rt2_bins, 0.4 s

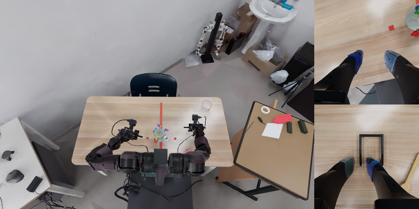R 383 -254 20, 42 1 -91, 0 -100 -1, 17. L 260 194 184, 41 -11 -91, -27 -96 -1, 33. Camera -195 22 1337, 51 1 -86, 2 -100 0

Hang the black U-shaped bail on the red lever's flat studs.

0 131 128 122 128 128 128 207 128 128 128 128 128 128 159
